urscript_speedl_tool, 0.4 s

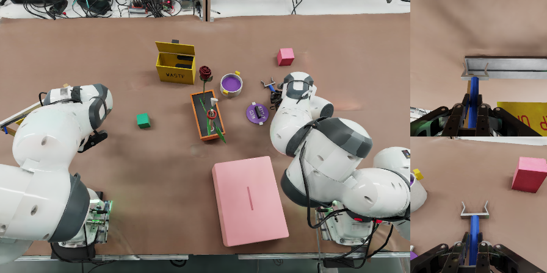R 333 1027 591, -27 71 65, 93 1 38, 16. L -510 909 419, -36 76 55, -83 1 -56, 15. Camera 1045, 0 94 34, 100 0 0

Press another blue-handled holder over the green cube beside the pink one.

speedl(in_tool([0.001, -0.001, 0.001, 0.00, 0.00, 0.00]), a=5) # right
rq_move(255) # right
speedl(in_tool([0.036, -0.100, -0.070, 0.18, -0.03, 0.18]), a=5) # left
rq_move(254) # left
